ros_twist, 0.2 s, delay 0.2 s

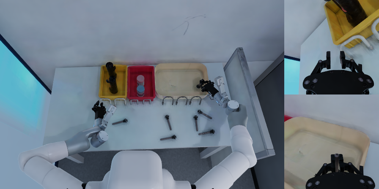R 655 -386 112, 83 48 -28, 50 -86 0, 8. L 496 250 107, 93 14 -34, -15 -71 -69, 20. Camera 10 -15 1262, 43 1 -90, 1 -100 0

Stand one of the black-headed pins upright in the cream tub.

right_twist: {linear: {x: 0.002, y: -0.001, z: -0.016}, angular: {x: 0.00, y: 0.00, z: 0.00}}
right_gripper: {position: 0.000}
left_twist: {linear: {x: 0.000, y: 0.000, z: 0.000}, angular: {x: 0.00, y: 0.00, z: 0.00}}
left_gripper: {position: 0.020}
